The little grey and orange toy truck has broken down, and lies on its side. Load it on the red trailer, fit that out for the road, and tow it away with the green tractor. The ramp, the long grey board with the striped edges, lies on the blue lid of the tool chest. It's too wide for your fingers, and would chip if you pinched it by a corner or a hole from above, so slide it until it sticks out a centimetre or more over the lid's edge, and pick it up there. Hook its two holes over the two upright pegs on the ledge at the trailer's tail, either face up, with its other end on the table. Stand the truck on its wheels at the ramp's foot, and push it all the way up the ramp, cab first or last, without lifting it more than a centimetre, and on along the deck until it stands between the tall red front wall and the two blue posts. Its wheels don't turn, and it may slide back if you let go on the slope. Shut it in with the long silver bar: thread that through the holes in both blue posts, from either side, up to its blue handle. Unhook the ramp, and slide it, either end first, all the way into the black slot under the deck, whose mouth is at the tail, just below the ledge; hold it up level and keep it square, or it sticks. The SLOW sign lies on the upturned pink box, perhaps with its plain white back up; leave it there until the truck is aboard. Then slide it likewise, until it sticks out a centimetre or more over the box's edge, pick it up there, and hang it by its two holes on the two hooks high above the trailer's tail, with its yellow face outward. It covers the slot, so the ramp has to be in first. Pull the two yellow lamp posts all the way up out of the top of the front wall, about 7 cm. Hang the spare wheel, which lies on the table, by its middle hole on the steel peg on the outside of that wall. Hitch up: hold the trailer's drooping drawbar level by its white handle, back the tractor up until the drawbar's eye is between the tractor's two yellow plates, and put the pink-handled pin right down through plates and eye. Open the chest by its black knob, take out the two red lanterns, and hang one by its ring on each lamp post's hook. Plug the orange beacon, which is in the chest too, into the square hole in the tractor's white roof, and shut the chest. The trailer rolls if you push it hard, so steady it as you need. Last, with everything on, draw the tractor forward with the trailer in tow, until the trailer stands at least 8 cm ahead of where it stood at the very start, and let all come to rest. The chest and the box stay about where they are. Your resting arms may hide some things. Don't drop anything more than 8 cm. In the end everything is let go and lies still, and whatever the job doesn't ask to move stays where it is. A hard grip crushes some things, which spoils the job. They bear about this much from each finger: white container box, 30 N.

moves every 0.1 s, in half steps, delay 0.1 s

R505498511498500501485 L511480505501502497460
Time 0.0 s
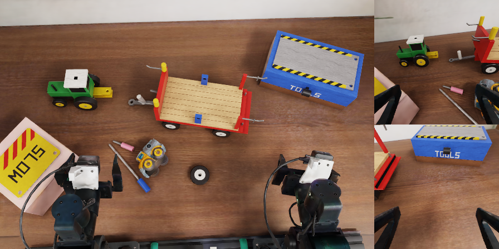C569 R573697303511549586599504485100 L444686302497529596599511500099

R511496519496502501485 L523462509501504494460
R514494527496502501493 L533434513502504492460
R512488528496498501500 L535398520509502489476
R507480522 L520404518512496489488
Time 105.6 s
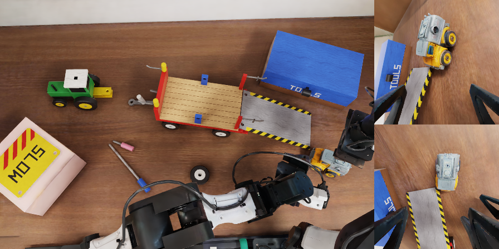C569 R598690307503600508456508411080 L576709298568554550496571430082

R502536457482506510500 L415486521487474485493
R500520478490502507500 L405486524485472481493
R498510489493498505500 L423490519488478486493
R497510492493498505500 L421490520488476486493
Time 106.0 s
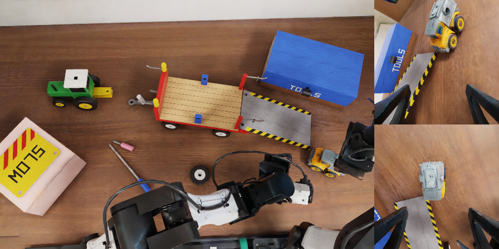C569 R599693303501600503453503412080 L566707300566551555508568427071

R497508492493500505500 L413492518486474483493
R497508492493500505500 L419494516487476487493
R498508494495500503500 L414492520487474485493
R499508498 L409492519486474483493
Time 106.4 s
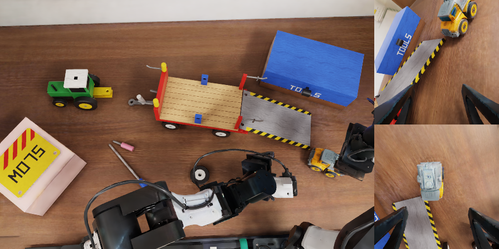C569 R598693302500600501453501411080 L556706302564549559520563425061

R499506498 L409496516486474483493
R499504498 L406494518486472483493
L402496516485472481493
L402496516485472481493
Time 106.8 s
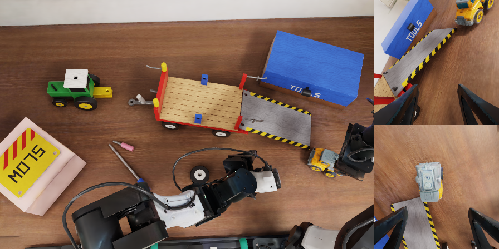C569 R598694302500600500454500411080 L544705304561547564534557425050

L400496517485472481493
L399498516484472480493
L395498516484470480495
L422502510485478486500
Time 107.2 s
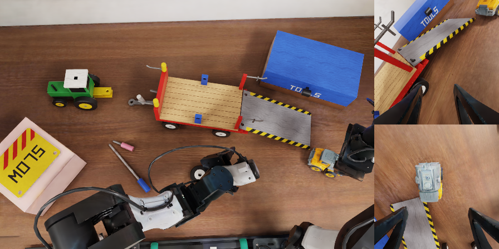C569 R598694302499600500454500411080 L530703308556545570550549428040

L422502507487478485500
L414504505486478483500
L396506508482474481500
L423504504486480483500
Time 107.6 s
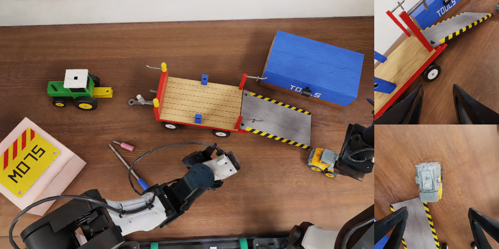C569 R598694302499600500454500411080 L520702310551545574560543432040

L426506502486482483500
L418514498482482484500
L405512502482478481500
L403510501482478481500
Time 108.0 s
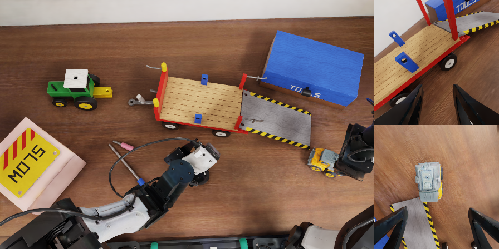C569 R598694302499600500454500411080 L508700313546543578572534439040

L413516497480480482500
L425518493482484484500
L444518490484488487500
L452522487485492489500
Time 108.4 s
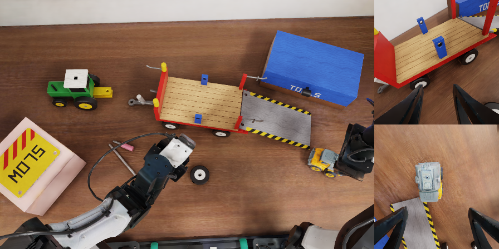C569 R598694302499600500454500411080 L494698316539543581582523448040

L457524486486492490500
L459524487487494492500
L465524485488496493500
L469524483488496493500
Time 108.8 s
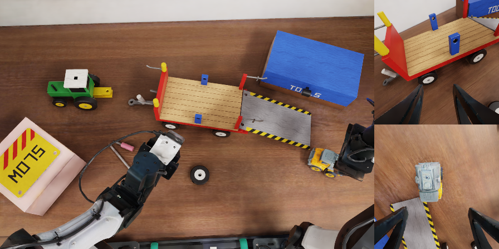C569 R598694302499600500454500411080 L489697317537543582586518452040

L470526481488496496500
L472528483488496496500
L472526483489496495500
L474528484489496495500
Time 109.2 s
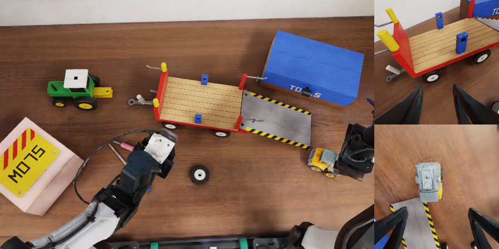C569 R598694302499600500454500411080 L486697318536544583587516454040

L480528482489498498500
L485528481490500500500
L486526480490500500500
L488524482492500498500
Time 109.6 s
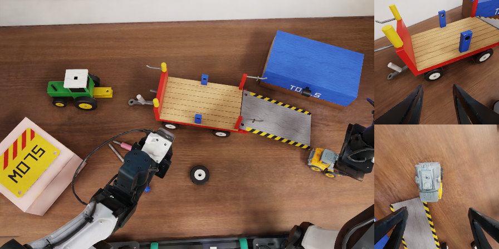C569 R598694302499600500454500411080 L485697318536544582588515454040

L488524482492500498500
L489524483492500498500
L491520487494500499500
L496514491
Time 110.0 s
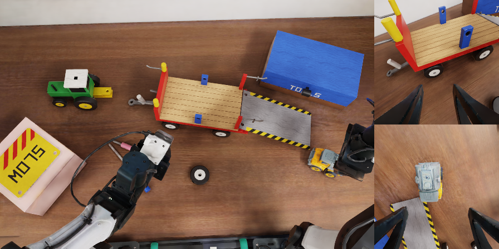C569 R598694302499600500454500411080 L484699316536546581588513454040

L497508495
hold
hold
hold
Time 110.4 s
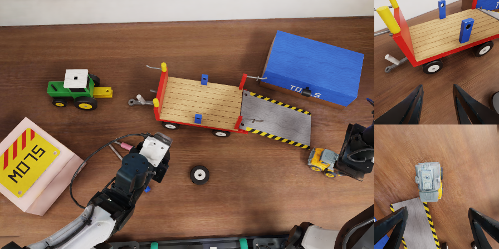C569 R598694302499600500454500411080 L484701315536547580588513454040

hold
L470496506497492495500
L442494511492484488500
L426494512490480485500
L429496510489482483500
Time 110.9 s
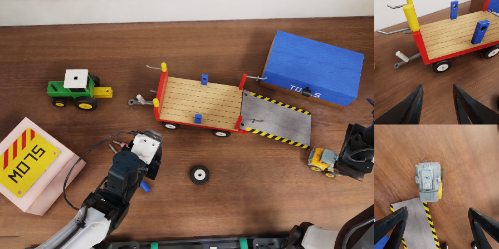C569 R598694302499600500454500411080 L475699318530547583592508462040

L435502511488484482500
L440502515489486481500
L446508527489486481500
L452510540491486480500
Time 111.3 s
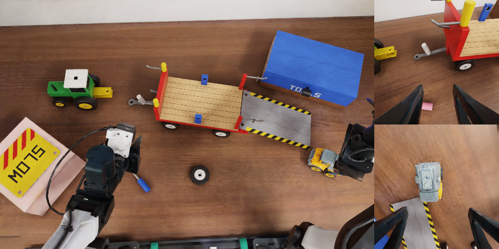C569 R598694302499600500454500411080 L461700320522549584597498475040

L466510553494488480500
L476498565499488481500
L481496571501488484500
L479500572501488484500
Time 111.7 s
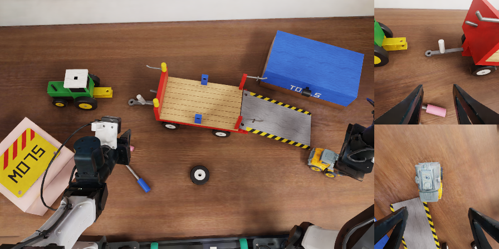C569 R598694302499600500454500411080 L455704328519551584598488484040

L477502569501486484500
L481502564501488487500
L483500557502490489500
L487496545502492492500
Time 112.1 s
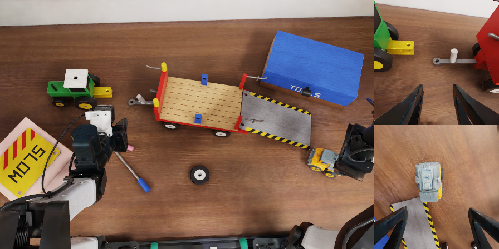C569 R598694302499600500454500411080 L451706336516550585598482492040

L490494538503494493500
L492494537503494493500
L490494538504494495500
L492494537502496496500
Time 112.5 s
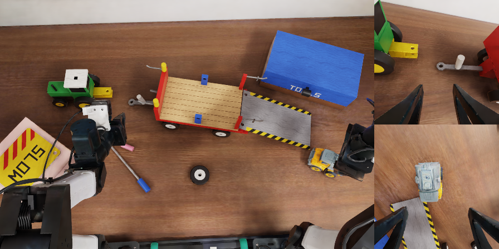C569 R598694302499600500454500411080 L450707339515550585598478495040

L490494536502496496500
L490494536502496496500
L492496534502496496500
L496494529
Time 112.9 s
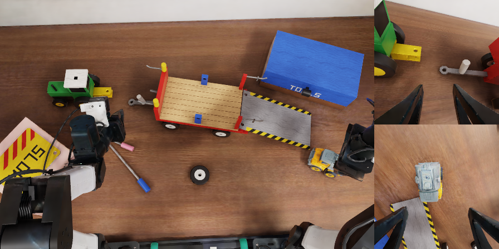C569 R598694302499600500454500411080 L448708342514550585597476498040

L497492524
L497492521
L497490521
L499490520
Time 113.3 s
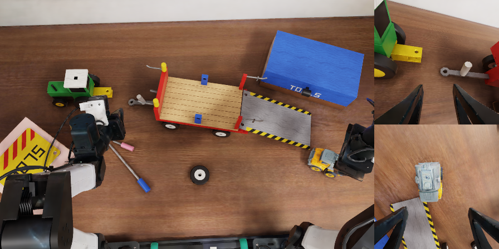C569 R598694302499600500454500411080 L448708342514550586597476499040

L499490520
L499494516
L500498510
L501500504
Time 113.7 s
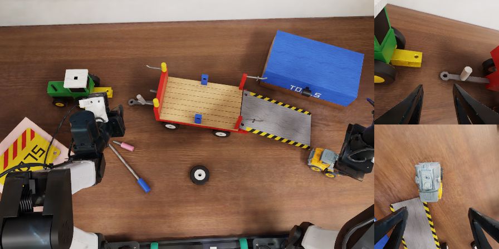C569 R598694302499600500454500411080 L448707345514549586597476498040

hold
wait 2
R503520508
R507540514500498500500
R508560519
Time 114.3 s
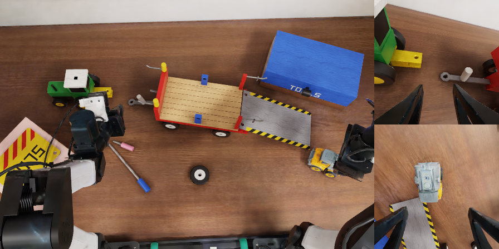C569 R599697302499600500454500411080 L448707345514549586597476498040

R507560517498496501500
R505548514
R502538511
R501534509
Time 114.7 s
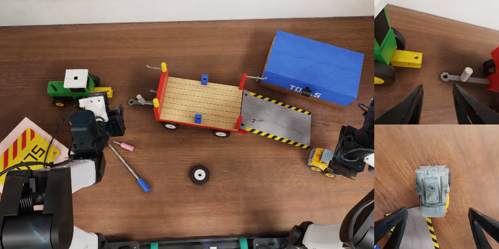C569 R600706305499600499454498411080 L448707345514549586597476498040

R500530507
R501522504
R501518504
R499516506
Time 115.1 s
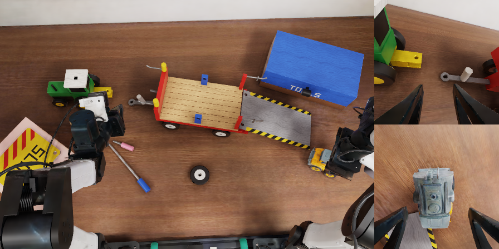C569 R600710305499600499455498411080 L448707345514549586597476498040

R499518503
R499520503
R499520503
R499516503
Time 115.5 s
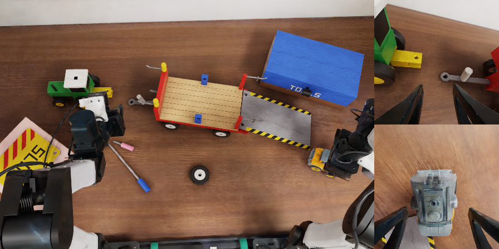C569 R600713305499600499455498411080 L448707345514549586597476498040

R499508506
R501504504
R500502507
R500502507
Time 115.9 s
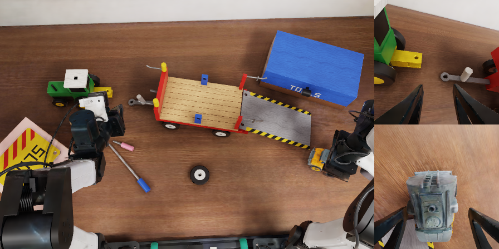C569 R600714305498600498455498411080 L448707345514549586597476498040

R499502506502498499495
R499500503502498499495
R501500502500498500493
R501500502500498500493
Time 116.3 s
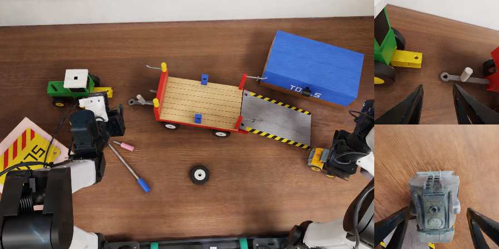C569 R600714305499600499455498411073 L448707345514549586597476498040

R499500503500498500493
R501498502500500500493
R501498502500500500493
R501498502502500499493
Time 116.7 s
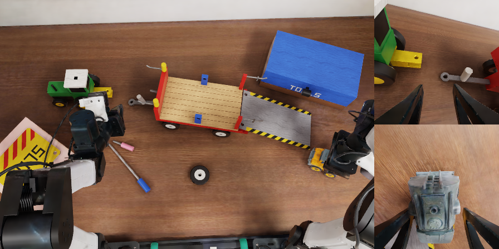C569 R600714305498600499455498411064 L448707345514549586597476498040

R501498502502500499493
R501498502500500500493
R501498502500500500493
R501498502500500500493
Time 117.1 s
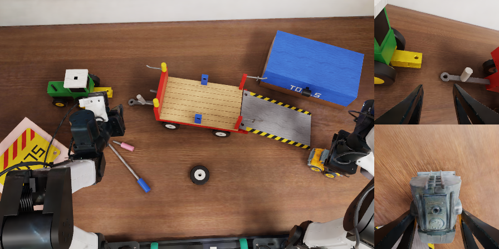C569 R600714305499600499455498411054 L448707345514549586597476498040

R501498502500500500493
R501498502500500500493
R501498502500500500495
R501498502502500499506
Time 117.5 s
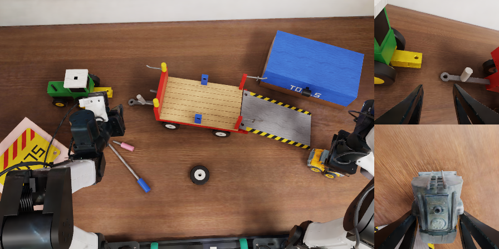C569 R600714305499600499455498411051 L448707345514549586597476498040

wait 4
L522500497500506500500
L541500496500512500500
L550500495500514500500
L538500496500510500500
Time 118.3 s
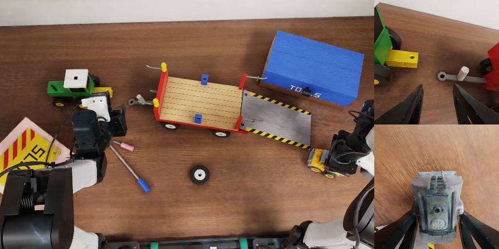C569 R600714305499600499455498411051 L451707345516549586597476496040

L533500495500510500500
L531500496500508500500
L533500495500510500500
L530500494500508500500
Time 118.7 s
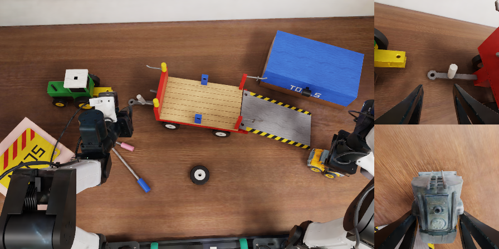C569 R600714305499600499455498411051 L456707344521549585597476490040

L527500496500508500500
L527500496500508500500
L525500498500506500500
L524500496500506500500
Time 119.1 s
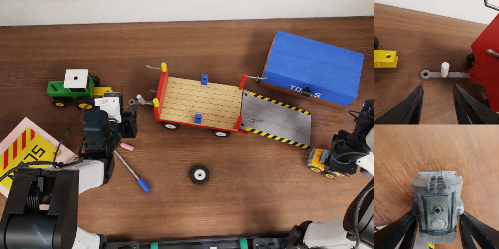C569 R600714305499600499455499411051 L459707344523549584596476487040

L518500498
L511498498
L509498499
L507498500
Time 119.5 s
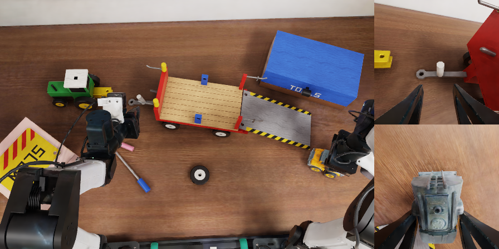C569 R600714305499600499455499411051 L461707344524549584596476486040

L507498500
L506500498
L504500499
hold
hold
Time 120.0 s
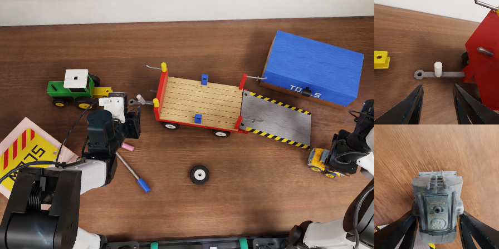C569 R600714305499600499455499411051 L462707344525548584596476485040

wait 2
R500484500498496501500 L506510515
R500466500498494501500 L511520531502502499500
R503464508502484499500 L514528539
R512466525507476495500 L512530535
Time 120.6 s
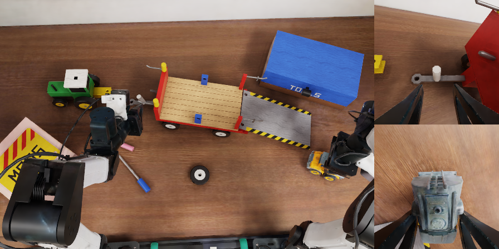C569 R599712303497600497458496409051 L463709348526548584596475484040

R512476525507476495500 L508520526
R511484519503478498500 L504512519
R510486518503482498500 L501508516
R508486519503484498500 L500510514
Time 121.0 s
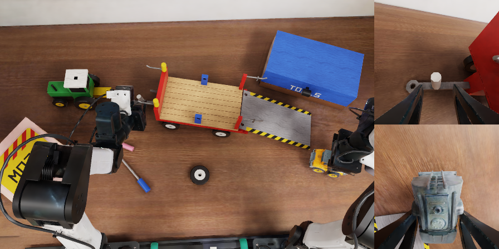C569 R600710305498600498468498405051 L465711352527548584595475483040

R508488519503482498500 L501512516
R508488519503482498500 L501512516
R509488520502478499500 L504514519
R509488520502474499500 L503516522
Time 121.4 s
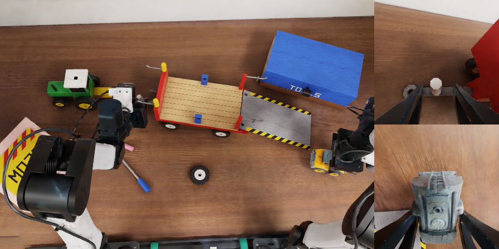C569 R600710305499600499474498403051 L466713354527548584595475483040

R510490525502464499500 L501514516
R509494523502454499500 L497510507
R508494526500446500500 L497504502
R508498526499442498500 L497504502
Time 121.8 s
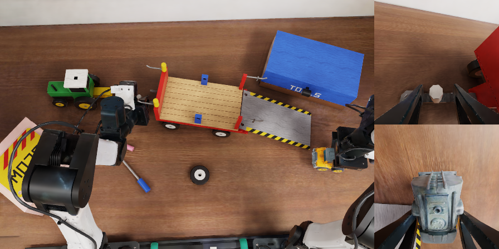C569 R601708307499600500491500400051 L466714356527548583595475483040

R506498527499442498500 L498504501500498500495
R506500527497440499500 L497504499500498500495
R506498527497440499500 L497504499500500500493
R506500527497438499500 L497504499500500500493
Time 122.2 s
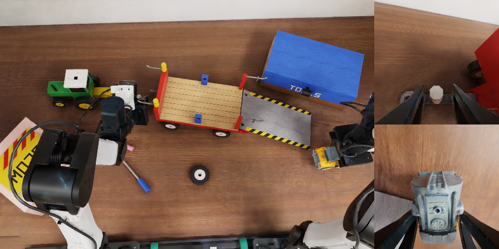C569 R602708309500600500521500402051 L466714356527547584595475484033

R505498525499438498500 L499504498498500501493
R505500528499438498500 L499502498498500501493
R505500528499438498500 L497500499500500500493
R505500528497438499500 L499500498500500500493
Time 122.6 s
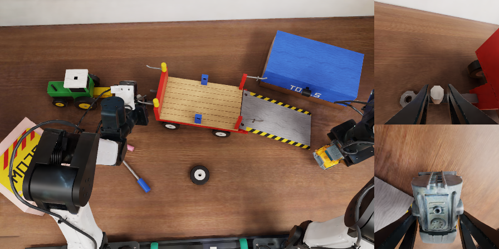C569 R603708311500600501548501412051 L466714356527548584595475484022

R504500527497438499500 L499500498500500500493
R505500528497438499500 L499500498500500500493
R504500527497438499500 L499500498500500500493
R505500528499438498500 L501500497499502498494
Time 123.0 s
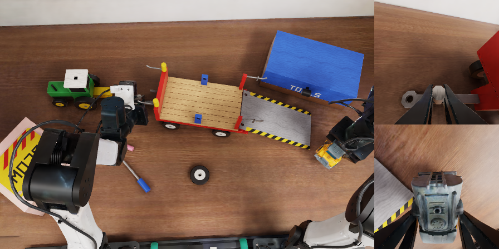C569 R604708313500600500568500427051 L466714357526548584596475485014

R504500527499438498500 L501500497499502498495
R504500527499438498500 L502500499499502498495
R504502527497438499500 L502500499499502498506
R505502528497440499500
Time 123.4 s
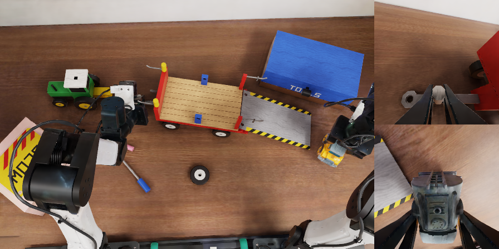C569 R604707315500600501586500449051 L466714357526548584596475485014

R505502528497440499500
R504502527497438499500 L503500498
R504502527497438499500 L503500498
R502502528499438498500 L505500497
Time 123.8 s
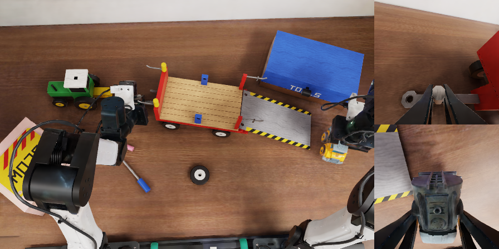C569 R605707317500600500598500479051 L466714357526548584596475485014

R502502528499438498500 L505500497
R501504526497438499500 L503500498
R502504528497438499500 L503500498
R502504528498438501500
